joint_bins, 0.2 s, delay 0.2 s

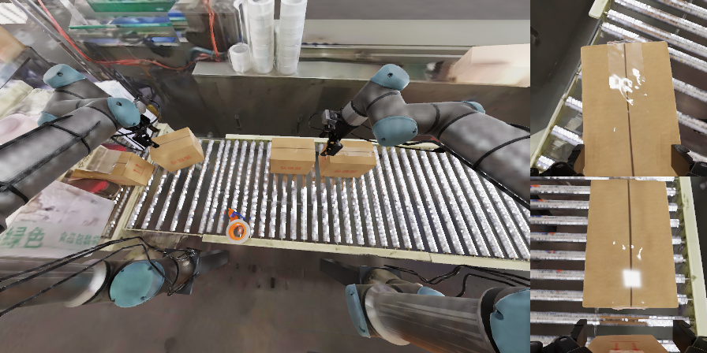R joints 95 -78 98 -112 -75 95, 540 -168 185, 0 26 -97, 100 1 0, 88. L joints 97 -80 101 -113 -99 -106, 540 579 185, 7 -16 -99, -92 -39 0, 88. Camera 148 27 740, 39 6 -92, 8 -100 -4

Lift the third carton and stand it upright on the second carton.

128 128 128 128 128 128 255 128 128 128 129 128 128 255
